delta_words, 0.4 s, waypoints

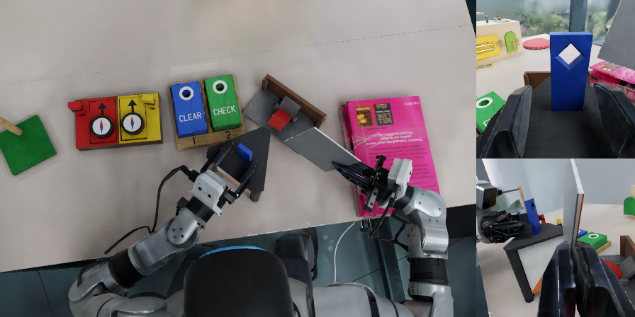R 174 765 168, -88 -11 46, 44 19 88, 3. L 7 777 183, 61 0 79, 79 -1 -61, 49. Camera 921, 0 97 23, 100 0 0

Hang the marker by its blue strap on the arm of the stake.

R right 0 tipleft 1 close 3 L right 3 down 4 away 3 tipaway 0 open 1
